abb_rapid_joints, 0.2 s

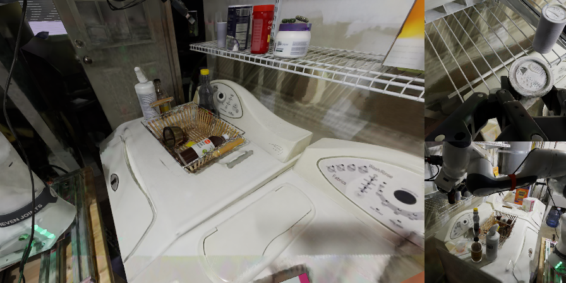R joints 29 21 1 -72 -40 112 -108, 727 245 406, 58 -35 -74, -54 -84 -3, 40. Camera 274 -544 437, 44 66 -60, 81 -58 -4
MoveAbsJ [28.7,20.7,0.8,-71.8,-40.5,112.4,-107.8], vmax, fine, tool0;
g_MoveTo 39.8;

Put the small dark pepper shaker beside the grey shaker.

MoveAbsJ [26.2,25.9,0.8,-63.9,-37.5,111.8,-113.1], vmax, fine, tool0;
g_MoveTo 0.0;
